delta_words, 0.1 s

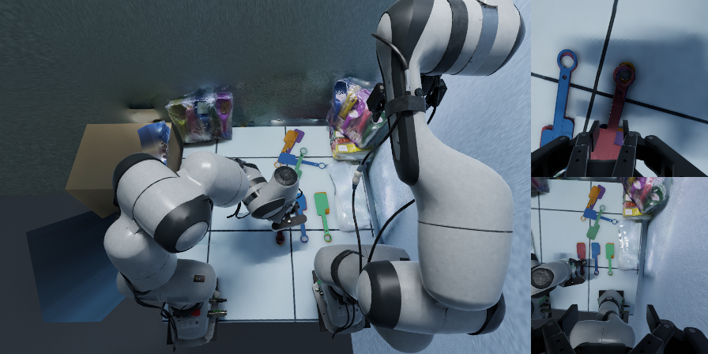R 293 569 463, 0 100 0, 100 0 7, 90. L 46 1128 436, -2 100 1, -96 -1 -28, 36. Camera 1183, -1 88 48, 100 1 0

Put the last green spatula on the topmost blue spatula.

R right 0 tipaway 0 L right 16 up 15 away 50 ccw 30 tipright 1 close 1
